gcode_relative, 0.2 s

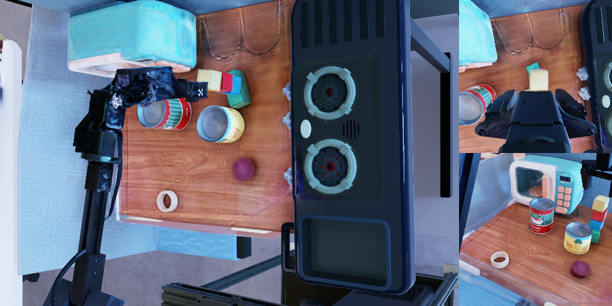R 451 -28 154, 21 -3 -98, -11 -99 1, 52. Camera 364 -489 755, -2 53 -85, 3 -85 -53

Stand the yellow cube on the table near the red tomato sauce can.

G91 G1 X7.8 Y-5.6 Z0.2 A-0.1 B-0.4 C0.5 S51.6
